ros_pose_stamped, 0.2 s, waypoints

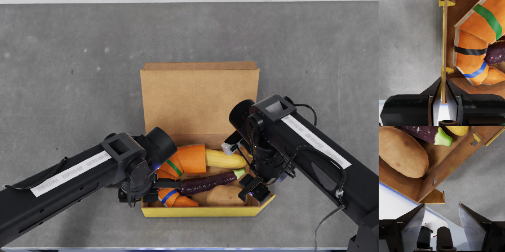R 223 -179 99, -19 -18 -97, 70 -71 0, 50. L 207 100 68, 0 0 -100, 2 -100 0, 5. Camera -15 -15 848, 46 2 -89, 2 -100 -1
right_pose: {position: {x: 0.2230, y: -0.1785, z: 0.0992}, orientation: {x: 0.918, y: 0.375, z: -0.122, w: 0.049}}
right_gripper: {position: 0.0504}
left_pose: {position: {x: 0.2065, y: 0.0996, z: 0.0683}, orientation: {x: 1.000, y: 0.012, z: 0.000, w: 0.001}}
left_gripper: {position: 0.0050}

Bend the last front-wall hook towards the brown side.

right_pose: {position: {x: 0.2178, y: -0.1768, z: 0.1044}, orientation: {x: 0.950, y: 0.294, z: -0.096, w: 0.037}}
right_gripper: {position: 0.0529}
left_pose: {position: {x: 0.2064, y: 0.0996, z: 0.0683}, orientation: {x: 1.000, y: 0.012, z: 0.000, w: 0.001}}
left_gripper: {position: 0.0000}
